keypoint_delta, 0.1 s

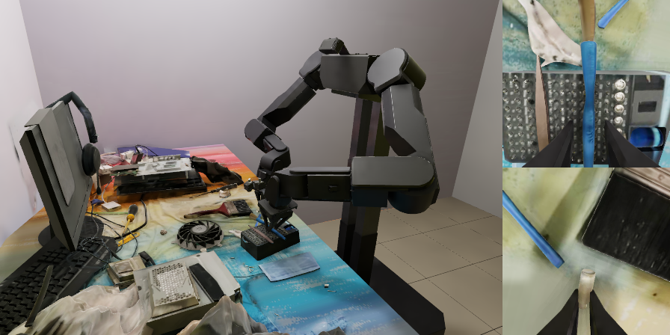R 44 535 1032, -17 98 -14, -64 0 77, 9. L 63 489 822, -15 97 21, 81 0 58, 28. Camera 548, 0 34 94, 100 0 0

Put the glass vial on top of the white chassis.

R493500502494501510507501496 L500492499504501502496500497
